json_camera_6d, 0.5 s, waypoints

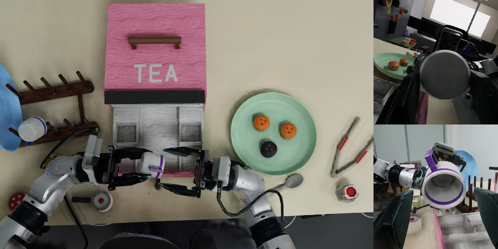R -39 84 810, -94 -23 -26, 14 -94 31, 61. L -77 77 804, 98 -6 -18, -6 81 -59, 45. Camera 930, 0 -27 -96
{"right": {"position": [-0.039, 0.084, 0.810], "rotation": [0.312, -0.257, -0.915, 0.143, -0.939, 0.313], "gripper": 0.061}, "left": {"position": [-0.077, 0.077, 0.804], "rotation": [-0.184, -0.586, -0.789, -0.057, 0.808, -0.587], "gripper": 0.045}}

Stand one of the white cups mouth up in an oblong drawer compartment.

{"right": {"position": [-0.044, 0.083, 0.810], "rotation": [0.317, -0.262, -0.911, 0.139, -0.938, 0.318], "gripper": 0.004}, "left": {"position": [-0.077, 0.077, 0.804], "rotation": [-0.185, -0.585, -0.789, -0.058, 0.808, -0.586], "gripper": 0.000}}
